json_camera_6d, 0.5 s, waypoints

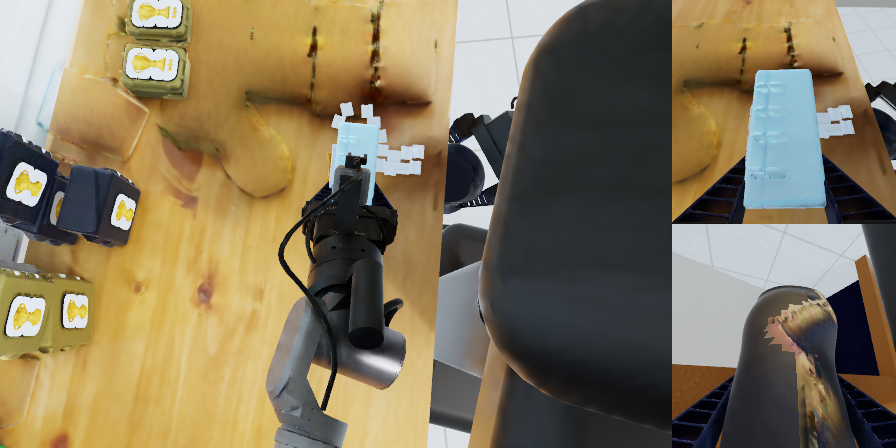R 190 -74 990, -67 43 61, 44 89 -14, 91. L 25 -56 833, 8 -68 73, 100 10 -1, 57. Camera 873, 0 -16 -99
{"right": {"position": [0.190, -0.074, 0.990], "rotation": [0.603, -0.176, 0.778, 0.439, 0.888, -0.139], "gripper": 0.091}, "left": {"position": [0.025, -0.056, 0.833], "rotation": [0.063, -0.729, -0.682, 0.995, 0.098, -0.013], "gripper": 0.057}}

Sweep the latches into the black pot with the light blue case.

{"right": {"position": [0.190, -0.074, 0.990], "rotation": [0.602, -0.178, 0.778, 0.441, 0.887, -0.139], "gripper": 0.051}, "left": {"position": [0.037, -0.055, 0.831], "rotation": [0.068, -0.729, -0.681, 0.994, 0.112, -0.021], "gripper": 0.016}}
